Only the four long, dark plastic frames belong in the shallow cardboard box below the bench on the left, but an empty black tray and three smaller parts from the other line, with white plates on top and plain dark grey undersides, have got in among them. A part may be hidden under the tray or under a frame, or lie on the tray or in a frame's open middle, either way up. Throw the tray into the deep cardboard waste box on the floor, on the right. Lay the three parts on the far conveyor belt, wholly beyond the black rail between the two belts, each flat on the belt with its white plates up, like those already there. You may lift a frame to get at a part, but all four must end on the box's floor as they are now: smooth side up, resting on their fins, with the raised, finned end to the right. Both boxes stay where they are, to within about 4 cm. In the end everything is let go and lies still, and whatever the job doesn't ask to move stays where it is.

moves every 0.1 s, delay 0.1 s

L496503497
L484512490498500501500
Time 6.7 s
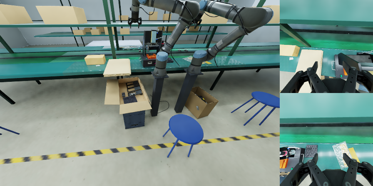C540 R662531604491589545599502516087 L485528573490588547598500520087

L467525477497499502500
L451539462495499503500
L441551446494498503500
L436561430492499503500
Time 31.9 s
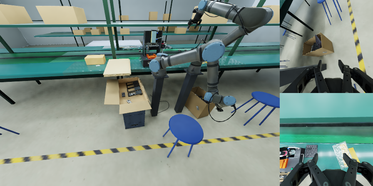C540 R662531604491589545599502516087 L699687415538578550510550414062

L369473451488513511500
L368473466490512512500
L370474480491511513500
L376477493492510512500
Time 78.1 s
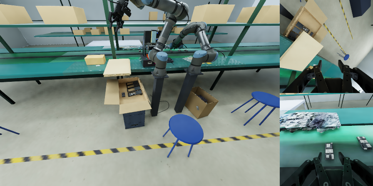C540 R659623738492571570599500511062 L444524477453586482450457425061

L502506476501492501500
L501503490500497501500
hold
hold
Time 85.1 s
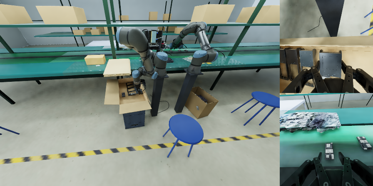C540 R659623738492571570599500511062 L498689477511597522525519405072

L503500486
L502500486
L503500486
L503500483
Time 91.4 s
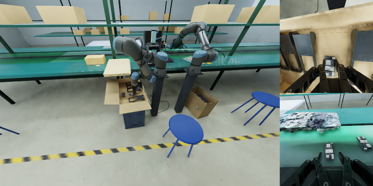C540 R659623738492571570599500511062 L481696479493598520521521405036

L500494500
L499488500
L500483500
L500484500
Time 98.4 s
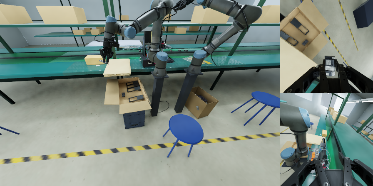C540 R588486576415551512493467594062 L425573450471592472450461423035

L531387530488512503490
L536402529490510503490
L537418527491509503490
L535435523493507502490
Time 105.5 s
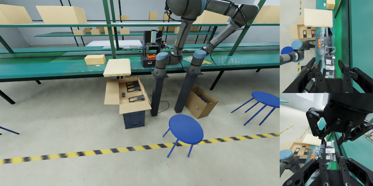C540 R579491577415551510491467594039 L571487575481598510488488598061

L501493499
L500494499
L500494499
L500495500
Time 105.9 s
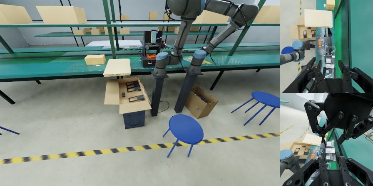C540 R579491577415551510491467594039 L571484575481598510488488598061

L500495500
L500496500
L500496500
L500497499
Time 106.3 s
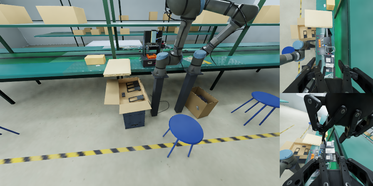C540 R579491577415551510491467594039 L571483575481598510488488598061

L500497499
L500497500
L500497500
L500497500
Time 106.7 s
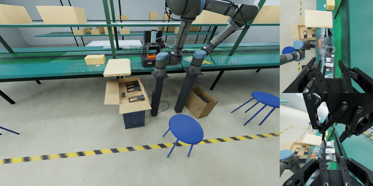C540 R579491577415551510491467594039 L571482575481598510488488598061

L500497499
L500497500
L500497500
L500497500
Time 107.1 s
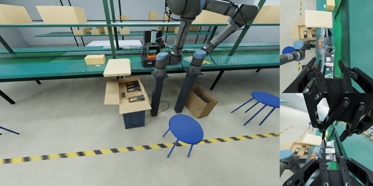C540 R579491577415551510491467594039 L571481575481598510488488598061

L500497500
L500497500
L500498500
hold
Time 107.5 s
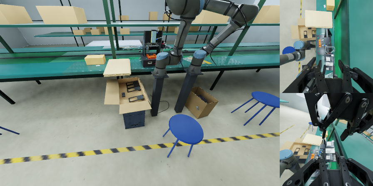C540 R579491577415551510491467594039 L571480575481598510488488598061

hold
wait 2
R501504504499502500490
R504516517497505500490
R511535535495510500490
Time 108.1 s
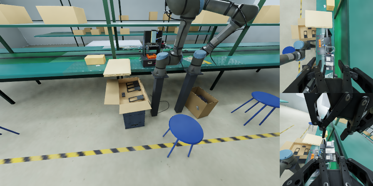C540 R579492578415551510492467594039 L571480575481598510488488598061

R522554551492515501490
R536570561490519501490
R552582565488523503490
R568591562487525504490
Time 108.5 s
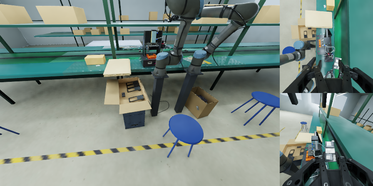C540 R588513597417552522511477597039 L571480575481598510488488598061

R584595551486527506490
R594595536486527506490
R599591518487528507490
R596583500488527508490
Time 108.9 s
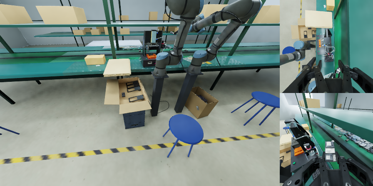C540 R619547614424552540545496589039 L571480575481598510488488598061

R588573485489525509490
R574560476491522509490
R558547472493518507490
R541533475495514506490
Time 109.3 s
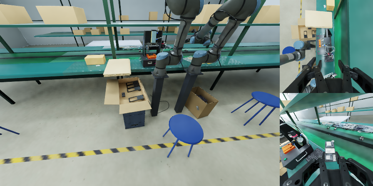C540 R650574609434550556569513571039 L571480575481598510488488598061

R524519483497509504490
R510508493499504502490
R502501498
hold
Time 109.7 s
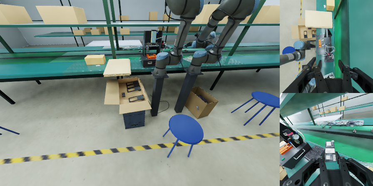C540 R659580603438550561576518563039 L571480575481598510488488598061

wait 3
R501500504
R503499516499501499490
R505499535497503498490
R506500554496505497490
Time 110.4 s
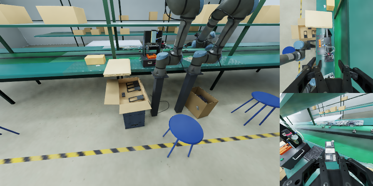C540 R660580607438550561576518562039 L571480575481598510488488598061

R506503570495506496490
R505505583494508495490
R503509595494509494490
R499514604494510494490
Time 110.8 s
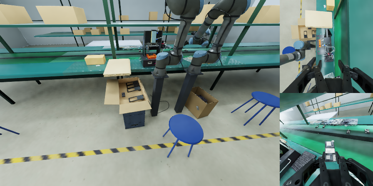C540 R662581633447558562582518554039 L571480575481598510488488598061

R495521610495510494490
R489526612495511494490
R484532611495512494490
R479537608496512493490
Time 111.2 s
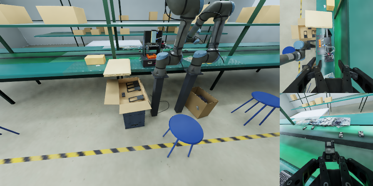C540 R660589673460565564590514541039 L571480575481598510488488598061

R475541602497512493490
R471544594498512494490
R468546585499512495490
R468546574499511495490
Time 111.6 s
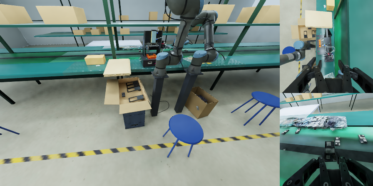C540 R651603711476570567596508526039 L571480575481598510488488598061

R469544562500509495490
R472539550500508496490
R476533537501506496490
R482525526500505497490
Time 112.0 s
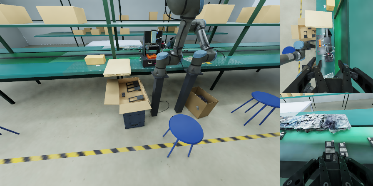C540 R640618733488571569599502515039 L571480575481598510488488598061

R489516515500503498490
R495508507
R498503502
R499502500
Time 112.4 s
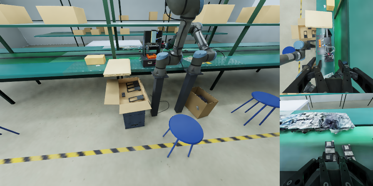C540 R636623738492571570599500511039 L571480575481598510488488598061

R499502500
R499502500
R499502500
hold
hold
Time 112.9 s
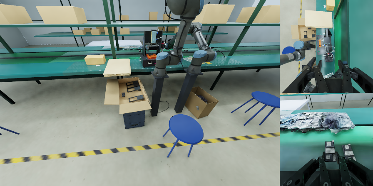C540 R636623738492571570599500511039 L571480575481598510488488598061

hold
R499505500
R499511500
R500515500
R500514500
R500509500
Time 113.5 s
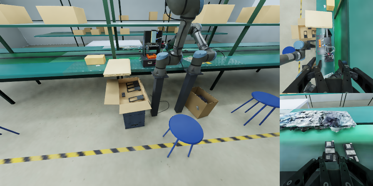C540 R636627738492571570599500511039 L571480575481598510488488598061

R500506500
R500504500
R500505500
R500505500
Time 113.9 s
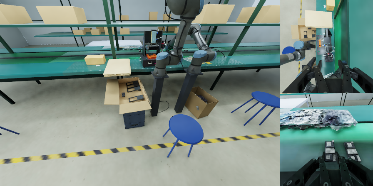C540 R636630738492571570599500511039 L571480575481598510488488598061

R500504500500500500523
R500501500500500500523
R500500500500500500523
R500500500500500500518
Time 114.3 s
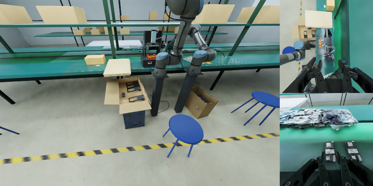C540 R636631738492571570599500511051 L571480575481598510488488598061

R501495499
R501491497
R501487496
R501486496
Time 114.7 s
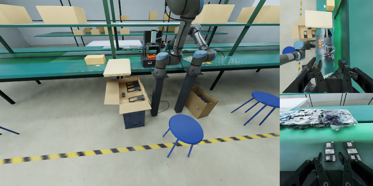C540 R636629738492571570599500511062 L571480575481598510488488598061

R501487496
R501487495
R501487495
R500486495
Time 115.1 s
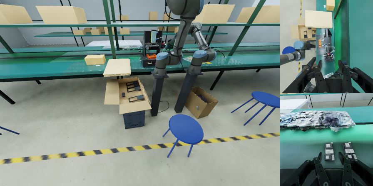C540 R636625736492571570599500511062 L571480575481598510488488598061

R500491497
R500495499
hold
hold
